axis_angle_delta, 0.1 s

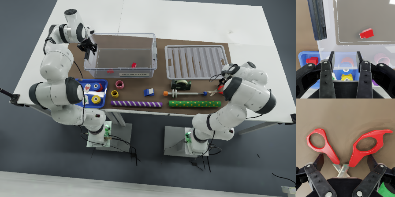R 381 -606 8, -9 18 -98, -92 -38 2, 88. L 490 473 251, -1 0 -100, 7 -100 0, 44. Camera -240 -4 1171, 39 2 -92, 7 -100 1

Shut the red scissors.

right position: -0.1 0.2 -1.0; rotation: 0.89 -0.32 -0.32 1.7; gripper: 8.2
left position: 0.0 0.0 0.0; gripper: 4.4
